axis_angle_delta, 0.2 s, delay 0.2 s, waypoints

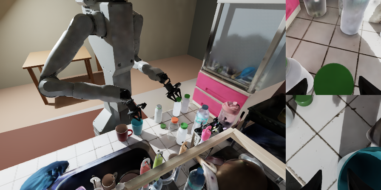R 411 -107 101, 50 21 -84, 48 -88 6, 32. L 504 227 161, 82 -1 -57, -2 -100 0, 66. Base. Camera 970 -601 822, -60 57 -56, 68 73 0

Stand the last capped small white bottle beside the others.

right position: -0.3 -0.1 2.1; rotation: -0.92 -0.31 -0.25 0.8; gripper: 3.2
left position: -0.6 -0.3 1.3; rotation: 0.90 -0.41 0.19 0.4; gripper: 6.7
base: 0.0 0.0 0.0
